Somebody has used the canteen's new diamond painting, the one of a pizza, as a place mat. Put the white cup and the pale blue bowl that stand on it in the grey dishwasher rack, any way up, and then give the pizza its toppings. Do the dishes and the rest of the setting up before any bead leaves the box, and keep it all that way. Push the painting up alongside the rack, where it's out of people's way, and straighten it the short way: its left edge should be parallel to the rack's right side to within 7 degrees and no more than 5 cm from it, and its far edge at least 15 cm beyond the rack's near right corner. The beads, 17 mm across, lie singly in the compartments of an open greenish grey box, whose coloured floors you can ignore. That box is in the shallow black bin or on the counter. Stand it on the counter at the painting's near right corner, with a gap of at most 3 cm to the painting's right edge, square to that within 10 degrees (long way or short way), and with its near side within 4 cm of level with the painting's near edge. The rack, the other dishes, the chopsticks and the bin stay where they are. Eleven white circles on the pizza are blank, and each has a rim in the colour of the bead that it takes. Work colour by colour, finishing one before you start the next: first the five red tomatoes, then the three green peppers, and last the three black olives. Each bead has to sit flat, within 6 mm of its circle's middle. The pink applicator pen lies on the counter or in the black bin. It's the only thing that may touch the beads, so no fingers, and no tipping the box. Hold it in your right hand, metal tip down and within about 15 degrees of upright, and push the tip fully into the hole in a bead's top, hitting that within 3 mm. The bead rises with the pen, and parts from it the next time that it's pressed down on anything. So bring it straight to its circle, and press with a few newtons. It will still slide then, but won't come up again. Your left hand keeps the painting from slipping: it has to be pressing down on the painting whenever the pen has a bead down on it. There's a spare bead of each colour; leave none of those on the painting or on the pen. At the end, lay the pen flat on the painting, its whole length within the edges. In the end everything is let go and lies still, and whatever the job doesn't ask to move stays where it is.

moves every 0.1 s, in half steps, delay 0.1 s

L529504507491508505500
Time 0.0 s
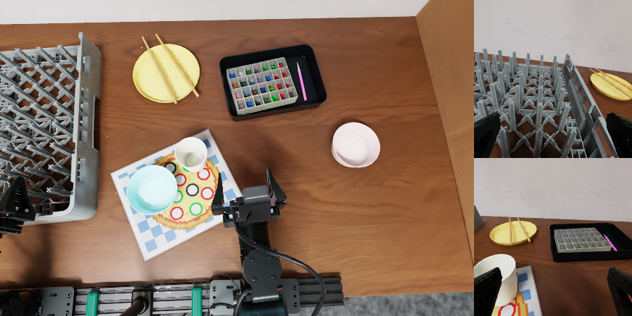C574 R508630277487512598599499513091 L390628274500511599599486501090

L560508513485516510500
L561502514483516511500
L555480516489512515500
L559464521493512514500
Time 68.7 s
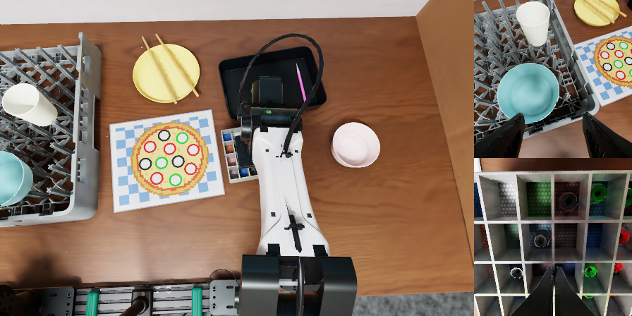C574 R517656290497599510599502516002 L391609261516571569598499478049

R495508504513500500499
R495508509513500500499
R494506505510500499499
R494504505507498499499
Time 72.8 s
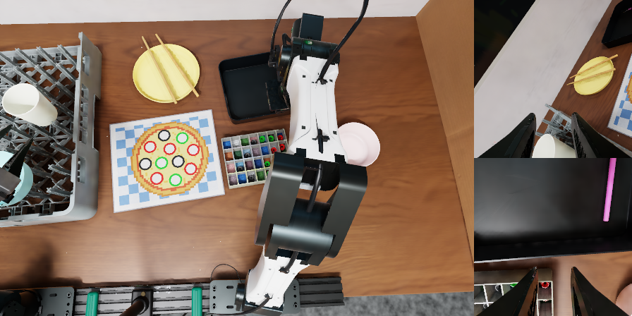C574 R537651327502598519599495514027 L417604289549515586548577459030

R564486574506498492500 L538516515518526519500
R564486574508498494500 L540518514518526519500
R567488577508498494500 L541516512518528519500
R566488573508498494500 L540514511518526519500
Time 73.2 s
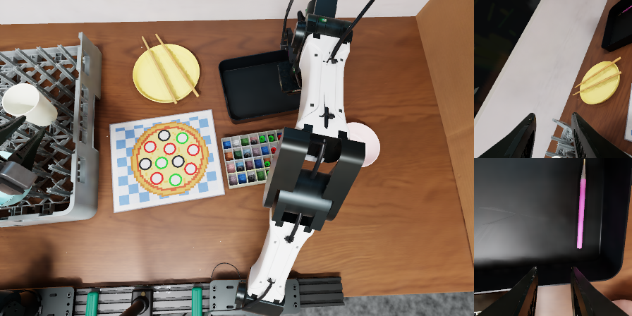C574 R545651339504598521599493514027 L422605294556510582537585464030

R556516558506498492500 L543514514521528522500
R546542543505498493500 L547510518525530524500
R535540526503498495500 L540508514520526517500
R527518517 L543496514524530519500
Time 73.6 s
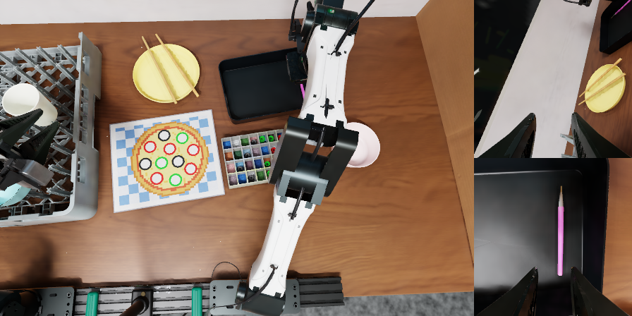C574 R550658346506598521599491514027 L426609297564509576525592469030

R525494511505498496500 L547484518532532520500
R523482509507500496500 L551480527538536523500
R523482509507500496500 L553484529539536525500
R522484508506500498500 L552484525538536523500
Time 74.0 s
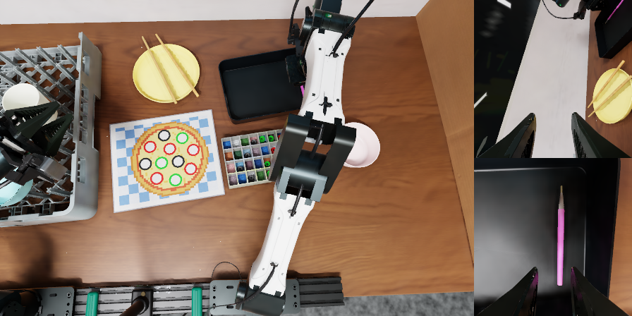C574 R550659347506598521598490515027 L431609301572505569514597478030

R521484503 L547484518535532520500
R519484505 L541484512531528518500
R511488504 L534486506521522513500
R501494502 L531486506519520510500
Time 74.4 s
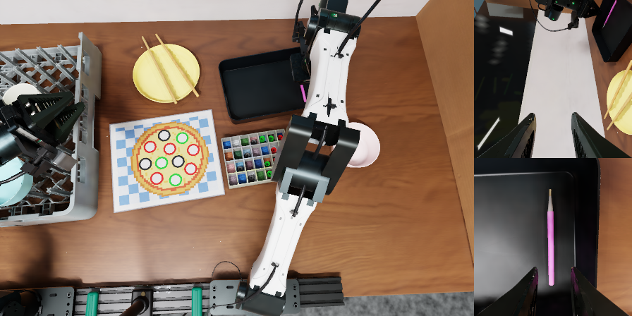C574 R553658347507597523598489514027 L435608305580504559502600491030

L529486507518518509500
L530490508518518509500
L529488507518518509500
L529488510518518509500
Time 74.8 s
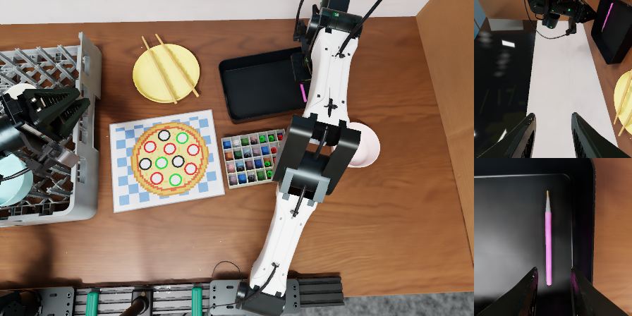C574 R553657347507597524598489514027 L438608307584504554497600498030

L526488507516516507500
L524490504512512505500
L518492500508508504500
L516492500506508501500
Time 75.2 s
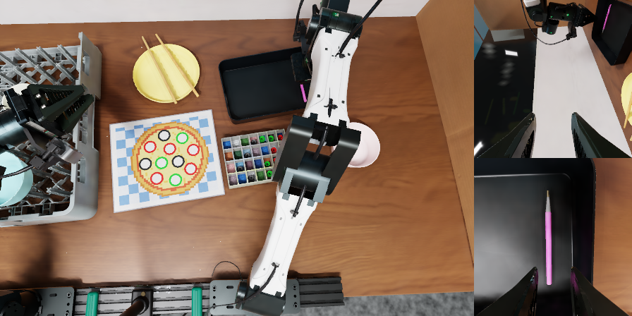C574 R553657347507597524598489514027 L439607308586503550494600505030

L514492501503506500500
L514492501503506500500
L511492501
L506498501
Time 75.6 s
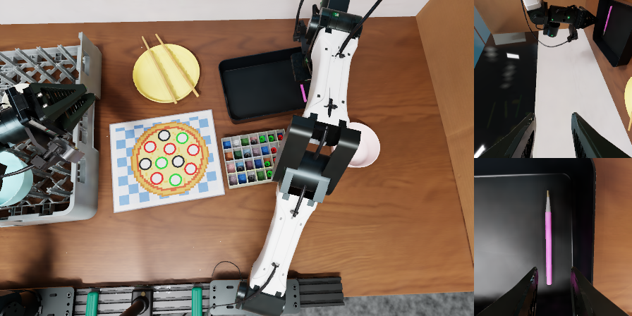C574 R553657347507597524598489514027 L441606308587503548493600507030

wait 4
R501522492494500499500
R501540486489502499500
R500554482486502499500
R502564480483502498500
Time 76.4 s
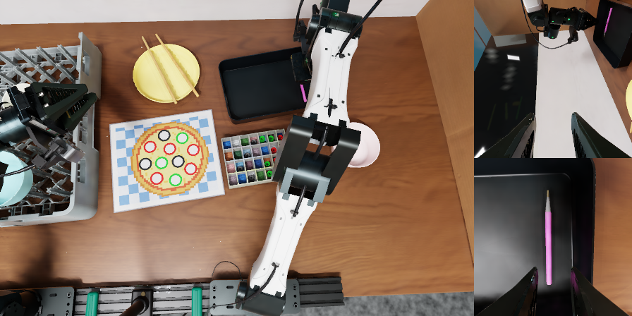C574 R553658347508597523598489514027 L441607308588503548493600507030

R502558480483502498500
R502556483487502497500
R501548489493502498500
R501544492
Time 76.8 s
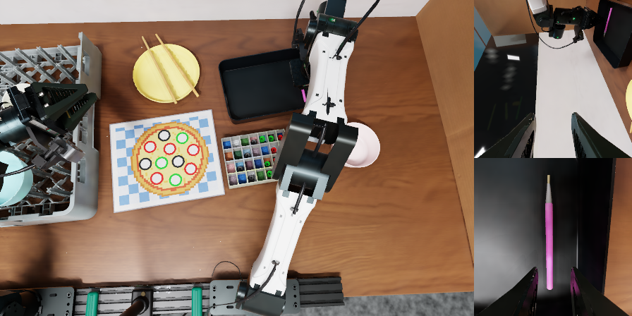C574 R554664346508598519598489514027 L441607308588503548493600507030

R499540490
R501534492
R501538492
R499540490
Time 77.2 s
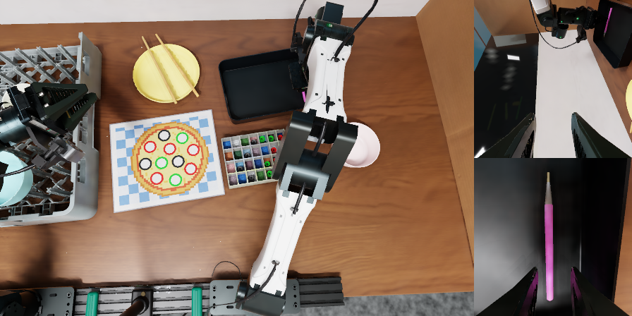C574 R554667346508598519598489514027 L441607308588503548493600507030

R499536490
R500532487494500499500
R500530487494500499500
R500528487493500501500
